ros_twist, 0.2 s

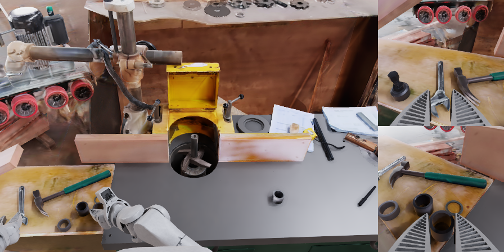R 535 271 49, 57 52 -63, 67 -74 0, 43. L 475 548 94, 78 24 -57, 30 -95 1, 36. Camera -116 -17 1030, 74 -4 -67, -5 -100 1

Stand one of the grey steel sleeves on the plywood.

right_twist: {linear: {x: -0.001, y: 0.007, z: -0.035}, angular: {x: 0.00, y: 0.00, z: 0.00}}
right_gripper: {position: 0.022}
left_twist: {linear: {x: 0.000, y: 0.000, z: 0.000}, angular: {x: 0.00, y: 0.00, z: 0.00}}
left_gripper: {position: 0.038}
